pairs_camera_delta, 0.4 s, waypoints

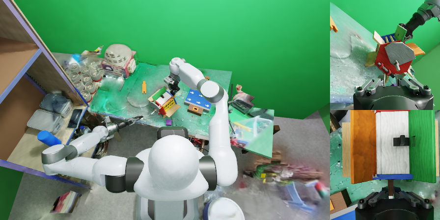R 55 -108 1369, -8 54 84, -72 -61 33, 12. L -166 48 1294, 87 -35 35, 41 9 -91, 23. Camera 1247, 1 -48 -88

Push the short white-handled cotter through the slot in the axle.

R: position x=+0 y=+0 z=+0 rotation rx=+0.0 ry=+0.1 rz=+0.0 grip=-12 | L: position x=-16 y=-1 z=+19 rotation rx=+12.8 ry=-4.9 rz=+20.9
